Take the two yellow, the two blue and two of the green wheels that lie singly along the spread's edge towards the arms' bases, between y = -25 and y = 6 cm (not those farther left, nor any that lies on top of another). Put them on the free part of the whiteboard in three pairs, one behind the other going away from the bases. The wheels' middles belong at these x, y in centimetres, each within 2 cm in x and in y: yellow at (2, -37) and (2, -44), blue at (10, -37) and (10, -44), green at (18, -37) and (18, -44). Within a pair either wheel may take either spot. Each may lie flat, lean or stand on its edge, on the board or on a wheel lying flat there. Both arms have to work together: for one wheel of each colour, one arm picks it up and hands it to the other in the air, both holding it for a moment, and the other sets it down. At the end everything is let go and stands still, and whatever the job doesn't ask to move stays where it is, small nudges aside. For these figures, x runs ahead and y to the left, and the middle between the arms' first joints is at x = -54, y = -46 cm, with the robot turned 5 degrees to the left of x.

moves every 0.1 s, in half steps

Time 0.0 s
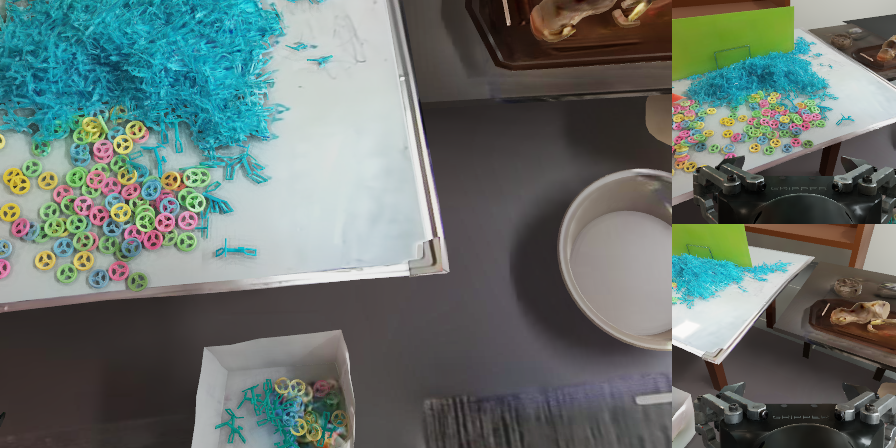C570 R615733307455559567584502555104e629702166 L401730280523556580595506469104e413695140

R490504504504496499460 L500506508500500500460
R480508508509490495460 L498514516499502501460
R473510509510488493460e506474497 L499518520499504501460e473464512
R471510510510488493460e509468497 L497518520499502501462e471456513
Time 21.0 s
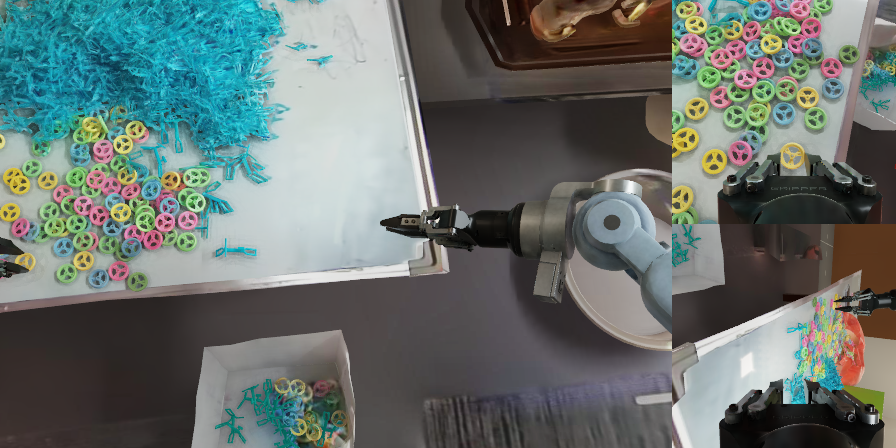C570 R516765345414549518451413500023e638715259 L389783332533593516535504406026e381680243

L501468504
L501480504
L501490504
L500496503
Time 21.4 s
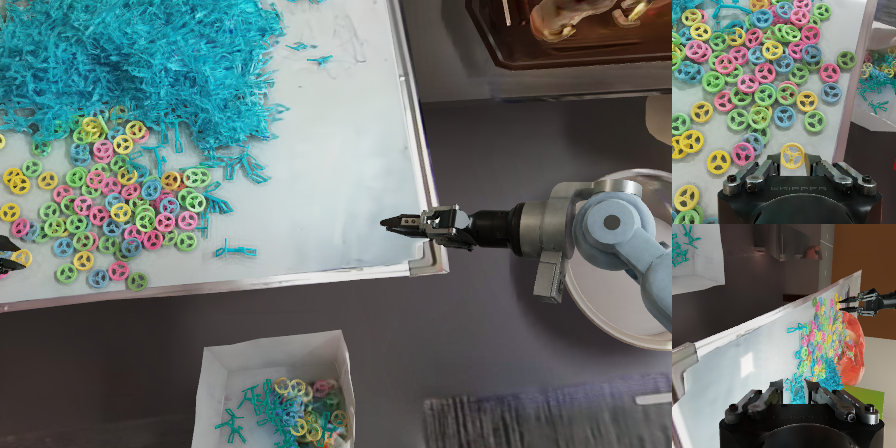C570 R516765345414549518451413500023e638715259 L389781332533593516535504406026e381679242

L500496503
L500496503
L500496503
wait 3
L521498511501502499500e503498506
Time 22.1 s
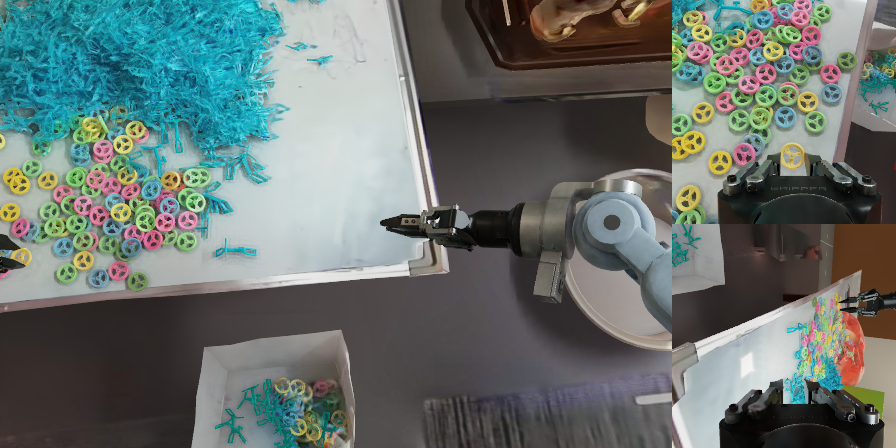C570 R516765345414549518451413500023e638715259 L389780333533593517535504406026e382679243

L575496536506510492500e510494526
L654490564512520483500e524488555
L721484575512528478500e540480578
L767478568511532473500e555472594
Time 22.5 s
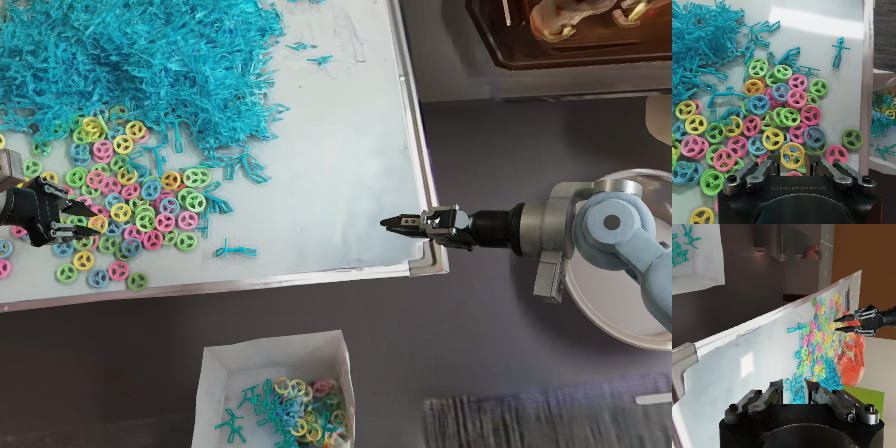C570 R516765345414549518451413500023e638715259 L423777346548586519523508403026e387676254

L790474546509532472500e568464601
L791472515507530472500e578458597
L772474486502526473500e585454590
L743482467498520477500e591452582
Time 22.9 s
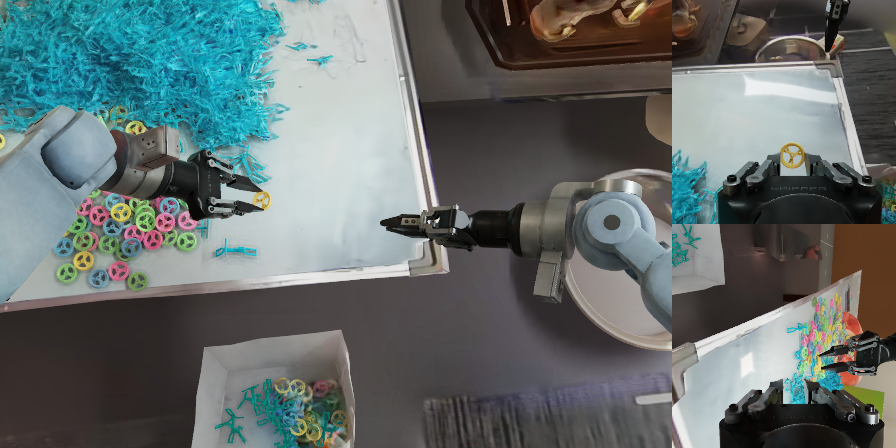C570 R516765345414549518451413500023e638715259 L475770351566574513508511401026e401669271

L700492455493514484500e588456568
L651498454493508490500e579460552
L604504462495504494500e563468535
L557506474e538480520
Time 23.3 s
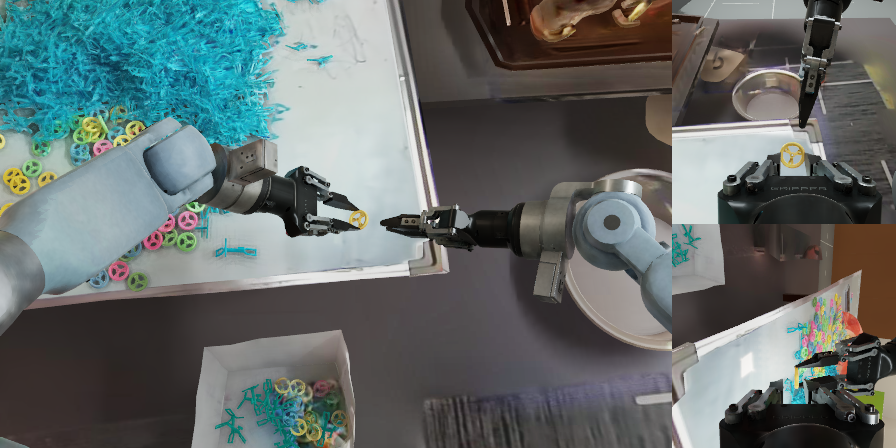C570 R516765345414549518451413500023e638715259 L510769343574567506502506400026e417661283

L519506488e515492508
L503502497
hold
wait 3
R496502501
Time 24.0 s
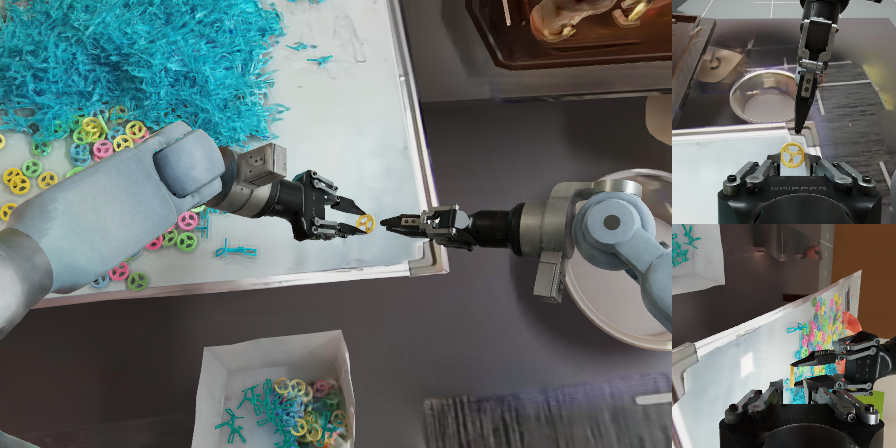C570 R516765345414548518451413500023e637715259 L511769342573568506502506400026e418660283

R491504503
R491504503
R493506504e501486513
R493506504e501482516
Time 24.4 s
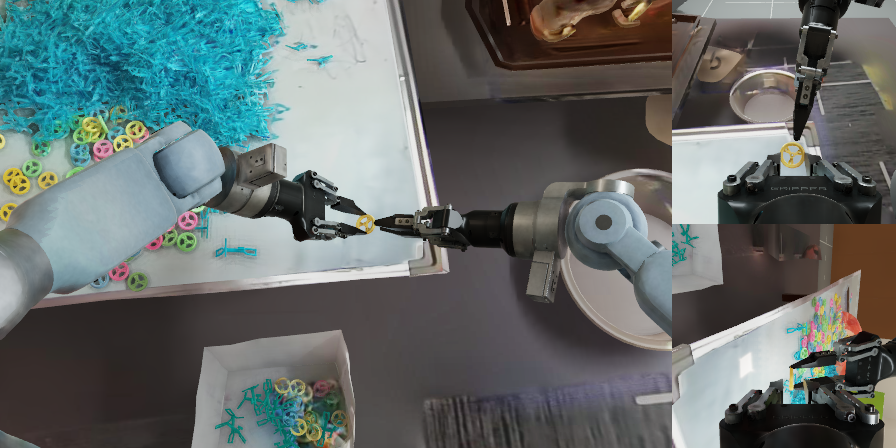C570 R513766345414548518451413500023e637715261 L511769342573568506502506400026e419660283

R494504503
R494502503
R491502503
R491504503
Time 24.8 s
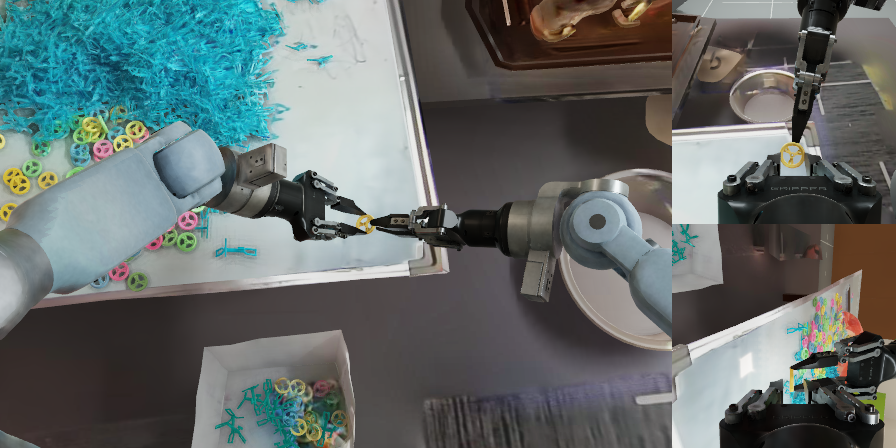C570 R512767346414548518451413500023e636714262 L511769342573568506502506400026e419660283

R491504503e500484514
R493504504e501480516
R494504503
R496504504
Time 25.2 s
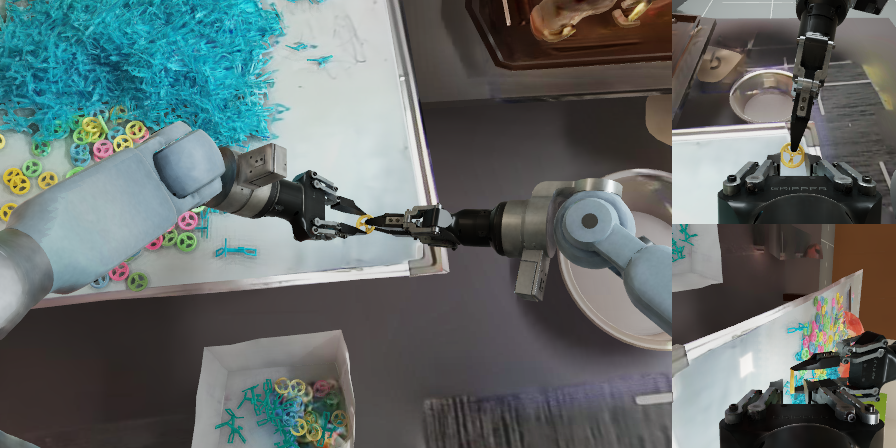C570 R510768346414549518451413500023e636712264 L511769342573568506502506400026e419660283

R496502501500500500477
R500500503500500500477
R501500501500500500487
hold
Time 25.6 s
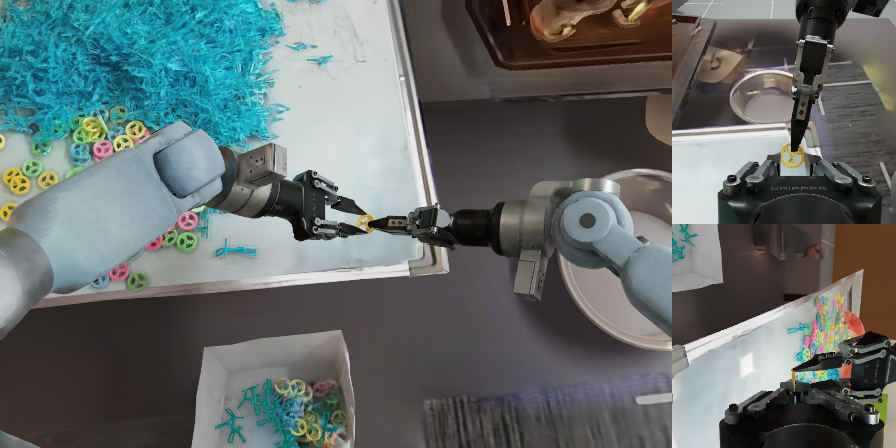C570 R510768346414549517450413500003e636712265 L511769342574568506502506400026e419660283

hold
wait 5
L499500499499500499514
L499500499499500499512
L500500500500500500508
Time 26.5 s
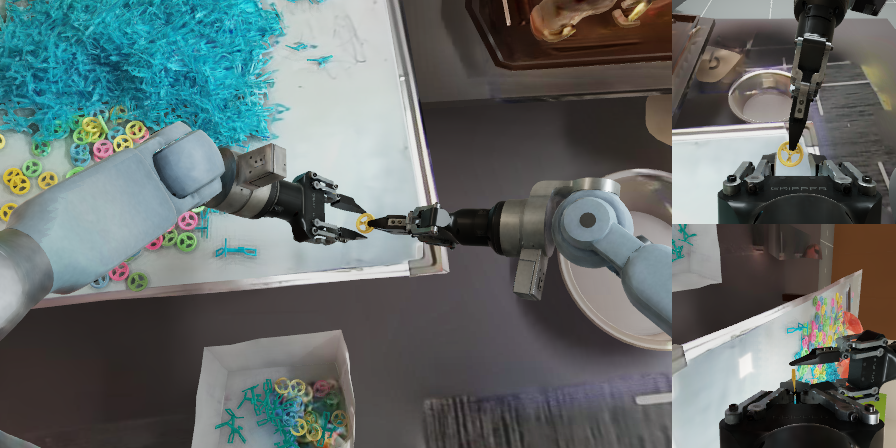C570 R510768346414548517451413500003e636712265 L511769341574568505502505400036e418660283

hold
hold
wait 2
L490492501
L482484501
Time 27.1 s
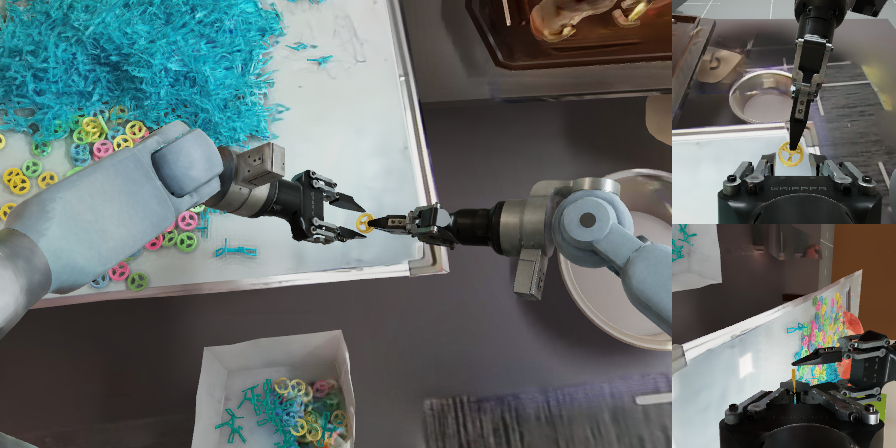C570 R510768346414548517451413500003e636712265 L510768342574567505502506400037e418659283

L477480499
L479480498
L479480498
L486488500
